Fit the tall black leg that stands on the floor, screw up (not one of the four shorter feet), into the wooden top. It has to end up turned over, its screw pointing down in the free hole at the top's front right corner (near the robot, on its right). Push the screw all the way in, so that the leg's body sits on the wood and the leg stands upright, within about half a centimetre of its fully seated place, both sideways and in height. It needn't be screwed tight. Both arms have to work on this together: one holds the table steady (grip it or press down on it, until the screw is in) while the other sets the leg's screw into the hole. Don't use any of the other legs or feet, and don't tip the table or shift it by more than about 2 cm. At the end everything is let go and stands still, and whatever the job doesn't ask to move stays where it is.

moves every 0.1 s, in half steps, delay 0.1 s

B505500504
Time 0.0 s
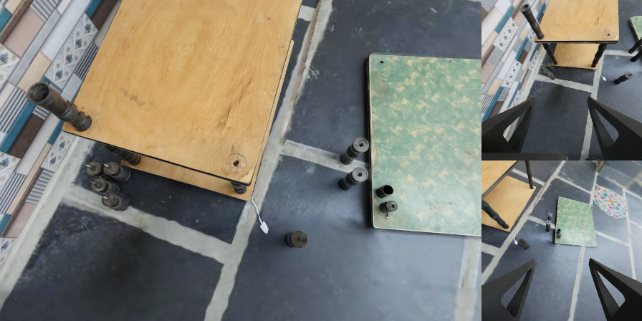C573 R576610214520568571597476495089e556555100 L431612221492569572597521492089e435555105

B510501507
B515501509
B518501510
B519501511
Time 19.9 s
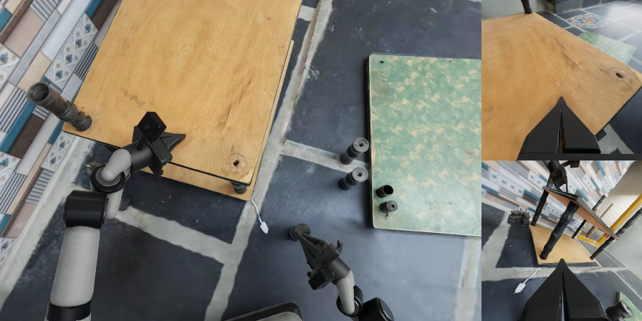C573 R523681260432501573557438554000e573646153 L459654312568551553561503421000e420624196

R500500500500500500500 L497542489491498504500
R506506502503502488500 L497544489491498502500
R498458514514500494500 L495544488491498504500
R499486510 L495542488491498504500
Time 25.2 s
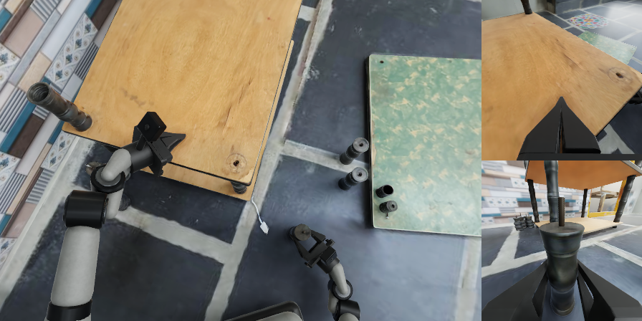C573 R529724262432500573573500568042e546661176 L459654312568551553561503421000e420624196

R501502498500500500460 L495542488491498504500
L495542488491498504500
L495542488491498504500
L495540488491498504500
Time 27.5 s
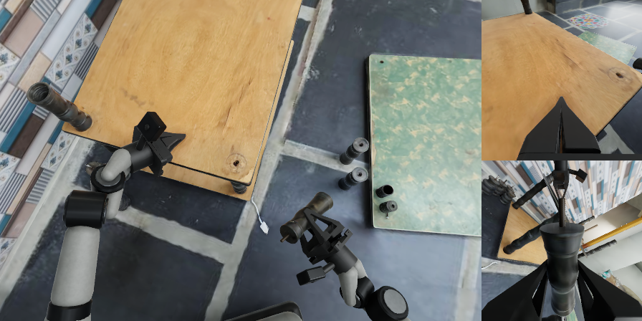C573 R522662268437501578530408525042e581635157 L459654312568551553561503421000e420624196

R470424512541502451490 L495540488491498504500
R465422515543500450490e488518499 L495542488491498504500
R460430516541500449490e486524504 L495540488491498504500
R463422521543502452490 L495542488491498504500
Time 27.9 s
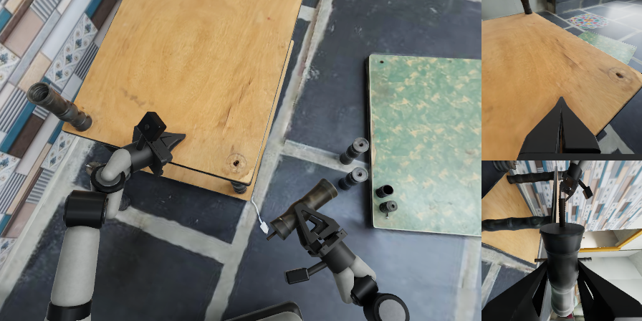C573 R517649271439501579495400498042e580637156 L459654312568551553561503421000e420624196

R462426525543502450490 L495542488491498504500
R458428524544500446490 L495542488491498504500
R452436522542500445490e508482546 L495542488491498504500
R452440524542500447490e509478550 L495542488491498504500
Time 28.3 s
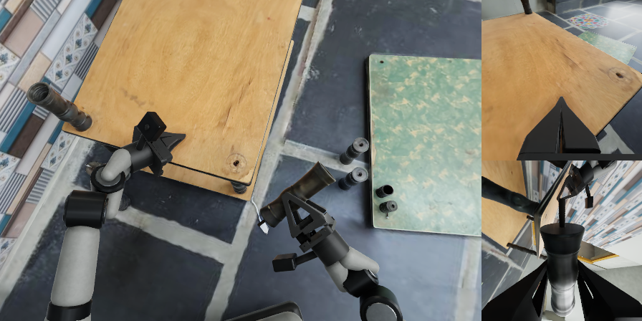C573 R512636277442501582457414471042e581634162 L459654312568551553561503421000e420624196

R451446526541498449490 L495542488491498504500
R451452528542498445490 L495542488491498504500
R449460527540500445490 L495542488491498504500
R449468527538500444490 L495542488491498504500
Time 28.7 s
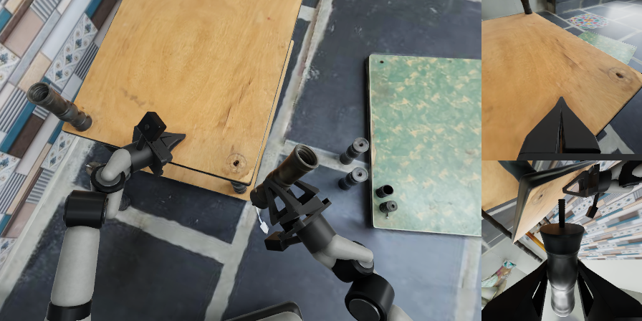C573 R504627284444500583430447453042e583623175 L459654312568551553561503421000e420624196

R448474529538498444490 L495542488491498504500
R449478534539498442490 L495542488491498504500
R443486546532500451490 L495542488491498504500
R429492553528500458490 L495542488491498504500
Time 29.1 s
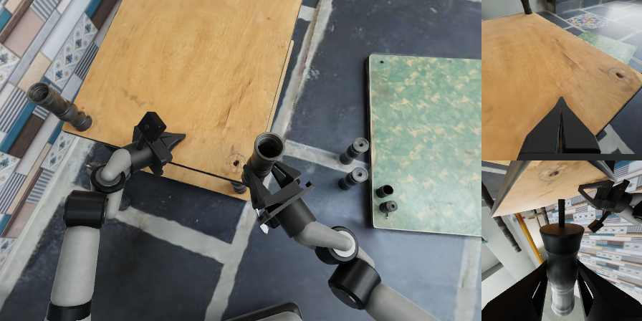C573 R496623291446499584417487446042e579601192 L459654312568551553561503421000e420624196

R423514553516500473490e407416603 L495542488491498504500
R427554540499498487490 L495542488491498504500
R467562516491500495490 L495542488491498504500
R489532501 L495544488491498504500
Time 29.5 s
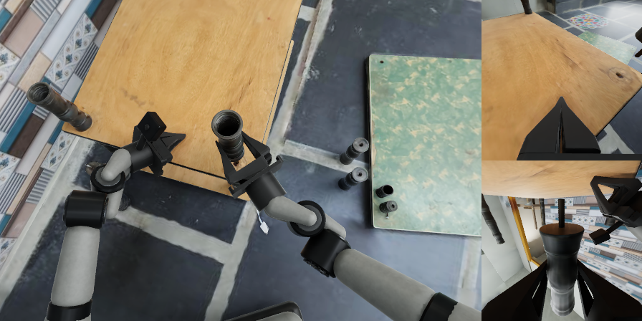C573 R485625301447500585415501447042e567585207 L459654312568551553561503421000e420624196

R495504495 L495544488491498504500
R495500495 L495544488491498504500
R495500495 L495544488491498504500
R495500495 L495544488491498504500
R495502496 L495544488491498504500
L495542488491498504500
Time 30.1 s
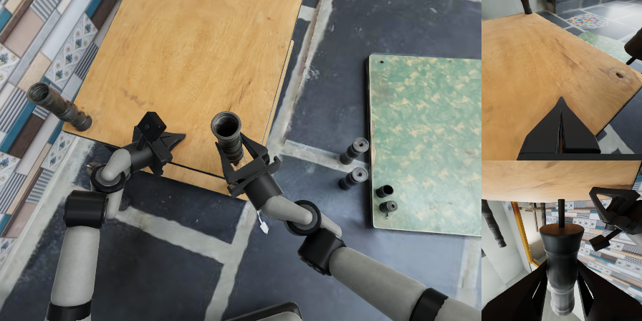C573 R485626300447499585415500447042e566585208 L459654312568551553561503421000e420624196

L495542488491498504500
L495542488491498504500
L495542488491498504500
R502508499 L495542488491498504500
R505512497 L495542488491498504500
R505516495 L495542488491498504500
R507518496 L495542488491498504500
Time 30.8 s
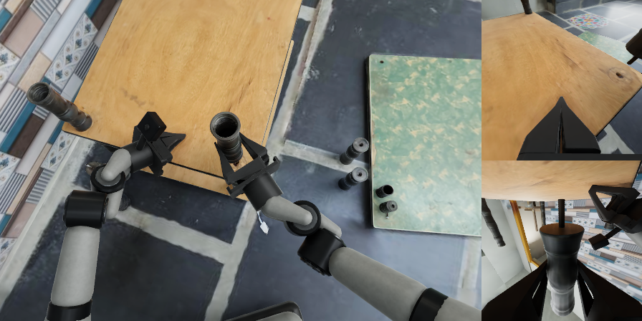C573 R485625300446498584416501446042e566585208 L459654312568551553561503421000e420624196

R507524496 L495542488491498504500
R507522496e492498506 L495540488491498502500
R507524498e492496508 L495542488491498504500
R503522497 L495540488491498504500
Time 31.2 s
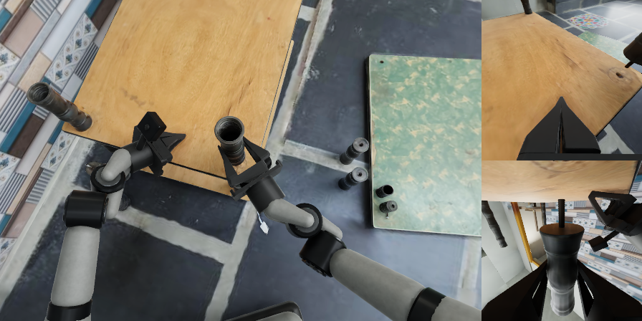C573 R487630299447500585415500447042e566586208 L459654312568551553561503421000e420624196

R498510499 L495540488491498504500
R500514500 L495540488491498504500
R500520500 L495540488491498504500
R501514502e487496511 L495540488491498502500
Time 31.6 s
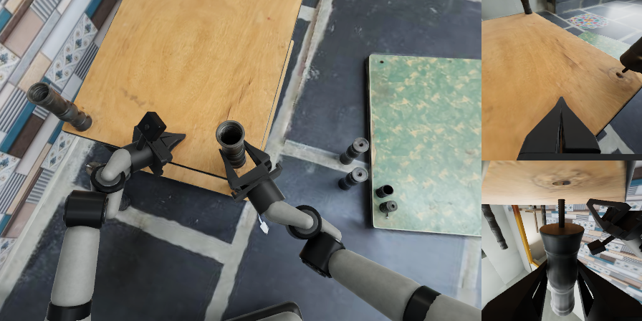C573 R486632299447499585415500447042e565586210 L459654312568551553561503421000e420624196

R501512502e484492512 L495542488491498504500
R501514502 L495542488491498504500
R501510502 L495542488491498504500
R505514504 L495542488491498504500
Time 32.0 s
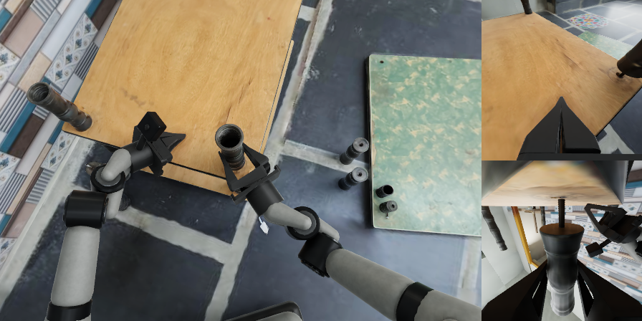C573 R486633299446499584416501446042e563586211 L459654312568551553561503421000e420624196

R503520503 L495542488491498504500
R503524503e482500514 L495544488491498504500
R500520500e480494513 L495542488491498504500
R499520498 L495542488491498504500
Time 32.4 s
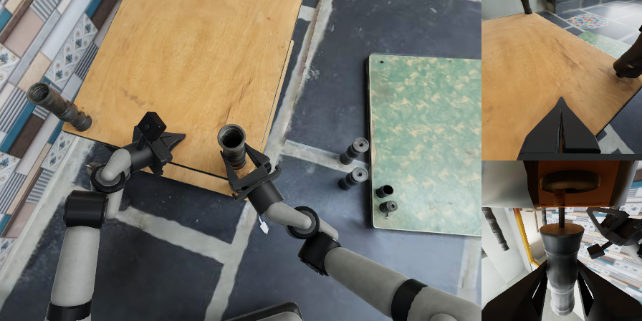C573 R486637299447499585415500447042e561586212 L459654312568551553561503421000e420624196

R498518499 L495542488491498504500
R498518499 L495542488491498502500
R500520500 L495542488491498504500
R500516500e482498512 L495542488491498504500
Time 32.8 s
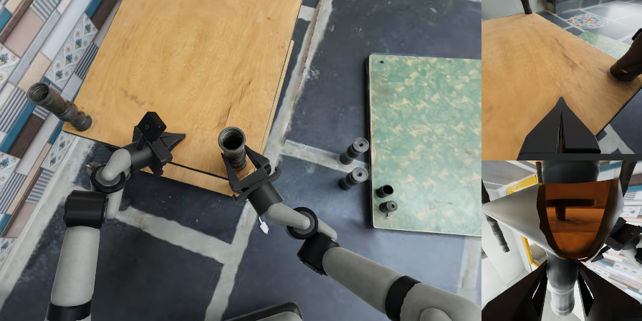C573 R486639299447499585415500447042e559586214 L459654312568551553561503421000e420624196

R500516500e478494512 L495542488491498504500
R497518497 L495542488491498504500
R498516499 L495542488491498504500
R498516499 L495542488491498504500
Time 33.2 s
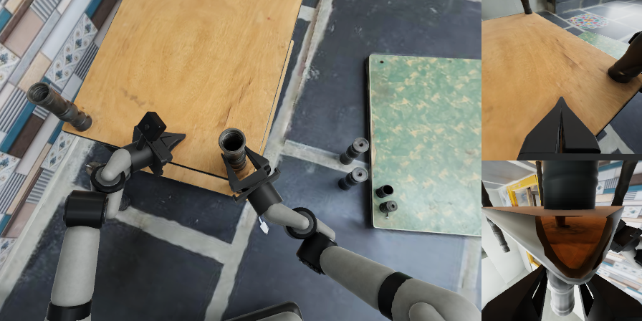C573 R486640299447498585415501447042e557586215 L459654312568551553561503421000e420624196

R501516498 L495542488491498504500
R501516498 L495542488491498502500
R501516498 L495542488491498502500
R501516498 L495542488491498502500
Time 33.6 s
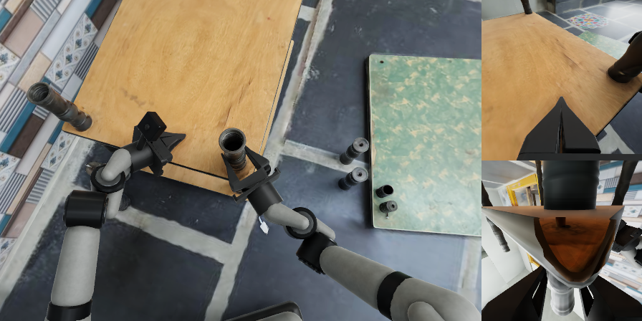C573 R486640299447497585415500447042e557586215 L459654312568551553561503421000e420624196

R501516498 L495542488491498502500
R501516498 L495544488491498502500
R501516498 L495544488491498502500
R501516498 L495542488491498502500
R501516498496500499539 L495544488491498504500
R501516498496498499539 L495542488491498504500
R501516498497498497535 L495542488491498502500
R500506500501500498515 L495544488491498502500
L495542488491498502500
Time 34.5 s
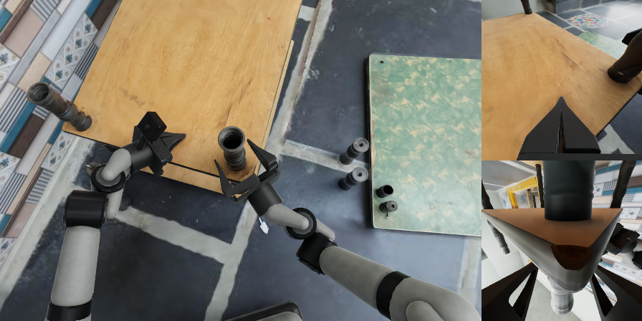C573 R486642299447499585415500447079e557586216 L459654312568551553561503421000e420624196

L495542488491498504500
L495544488491498504500
L495544488491498502500
R502500501 L495542488491498502500
R502498501 L495542488491498504500
R508492488 L495538488491498504500
R515490475 L495534488491498502500
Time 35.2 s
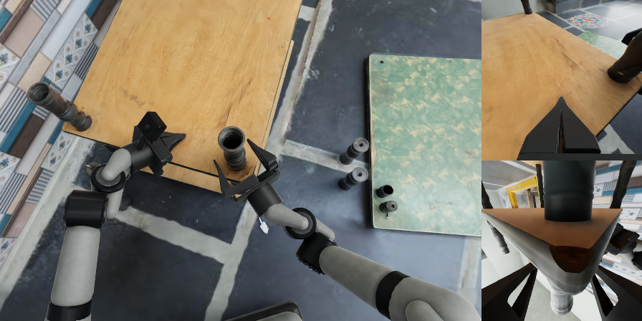C573 R486642298447500585415501447079e558585215 L459654312568551553561503421000e420624196

R532480451 L497504489491498502500
R542468437e532454467 L496474491491500502500
R540460439e529450464 L492444483
R529454450 L491418479
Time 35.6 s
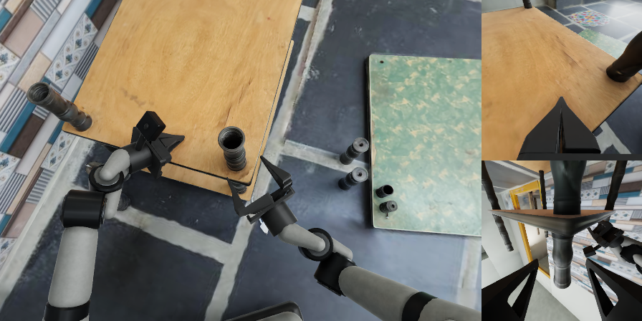C573 R495641287447502585415501447079e562579210 L457652310566554552562498422000e418623196

R518458466 L494424478
R513470477 L492452477
R503480488 L497486482
R499488496 L501502490
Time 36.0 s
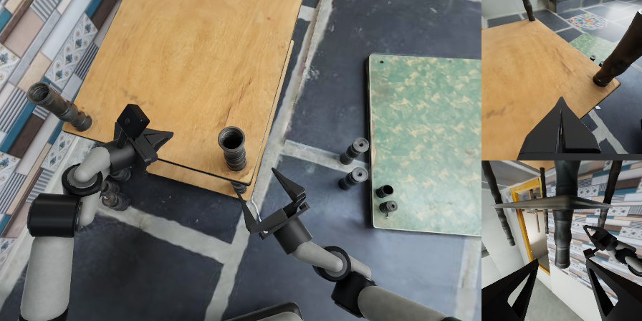C573 R498635281447500585415501447079e564574207 L455640308566554553562501421000e414621194

R498492499 L508506494
R498494499 L508504494
R498496499 L508502494
R498496499 L505502495
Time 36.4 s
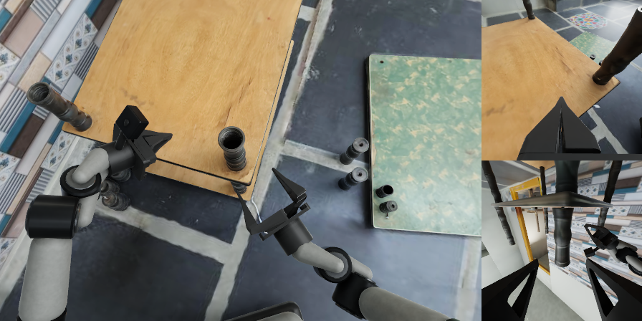C573 R498635282447500585415501447079e564573206 L455640307566554552561500421000e413621194

R498496499
hold
hold
hold
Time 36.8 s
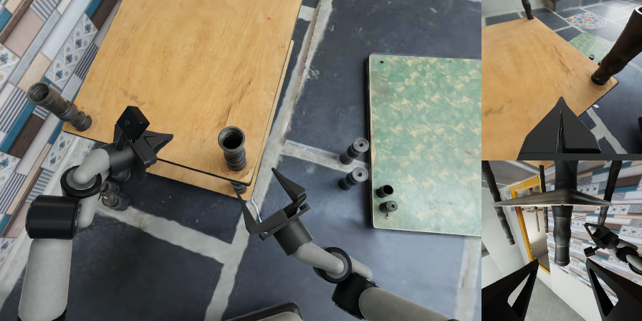C573 R498634281447499585415501447079e564573206 L456640307567554552561500421000e413622194

hold
hold
hold
hold
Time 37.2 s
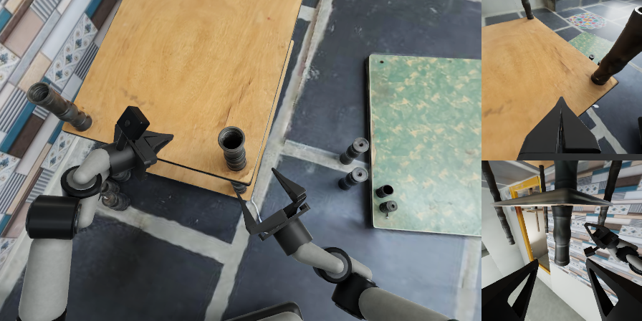C573 R498634281447499585415501447079e564573206 L456640307567554552561500421000e413622194

hold
hold
hold
hold
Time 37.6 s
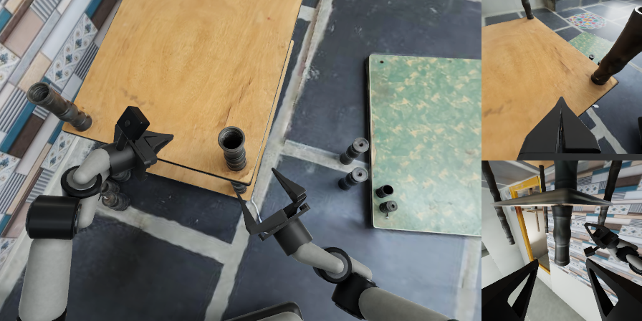C573 R498634281447499585415501447079e564573206 L456640307567554552561500421000e413622194

hold
hold
hold
hold
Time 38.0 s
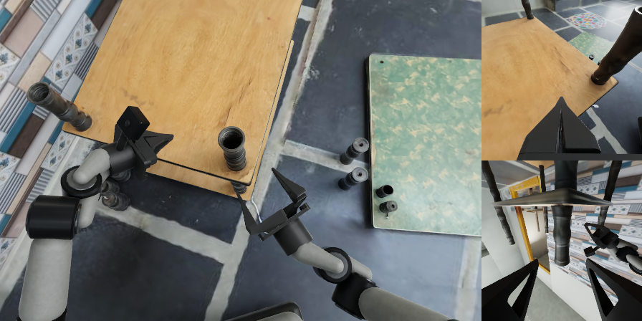C573 R498634281447499585415501447079e564573206 L456640307567554552561500421000e413622194

done
